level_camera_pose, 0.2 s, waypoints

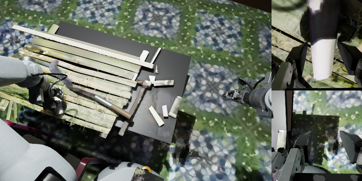R 409 796 304, -8 92 38, 93 20 -31, 46. L -386 900 326, 0 100 0, -98 0 -21, 51. Camera 914, 0 92 39, 100 0 0
R602699326492592538593520469046 L404725332500600500402500479051

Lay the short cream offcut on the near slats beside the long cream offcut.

R602699326493592538593520469047 L404722331500600500402501479052
